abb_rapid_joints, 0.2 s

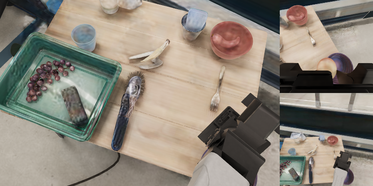R joints -26 90 73 -44 1 3, 315 -153 138, 42 -23 -88, -49 -87 -1, 64. Camera 148 1 756, 37 12 -92, 31 -95 0
MoveAbsJ [-25.7,89.7,72.9,-44.2,1.3,3.5], vmax, fine, tool0;
g_MoveTo 63.8;

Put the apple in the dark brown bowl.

MoveAbsJ [-35.7,87.1,67.5,-38.7,1.6,4.3], vmax, fine, tool0;
g_MoveTo 22.4;
